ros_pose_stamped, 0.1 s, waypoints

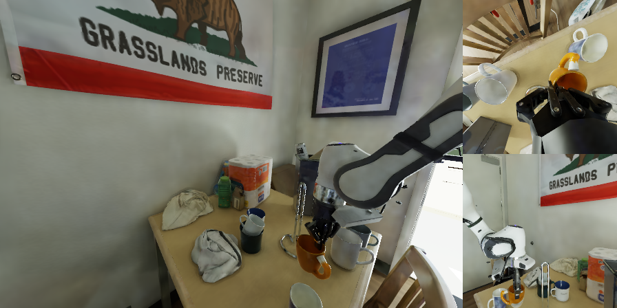R 489 9 145, 1 4 -100, 39 92 4, 7. Camera 344 507 544, 77 -60 -21, -61 -79 1
pose: {position: {x: 0.4888, y: 0.0090, z: 0.1446}, orientation: {x: -0.199, y: -0.980, z: -0.022, w: 0.001}}
gripper: {position: 0.0069}

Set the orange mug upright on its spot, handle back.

pose: {position: {x: 0.4625, y: -0.0203, z: 0.1325}, orientation: {x: -0.084, y: -0.996, z: -0.030, w: -0.002}}
gripper: {position: 0.0000}
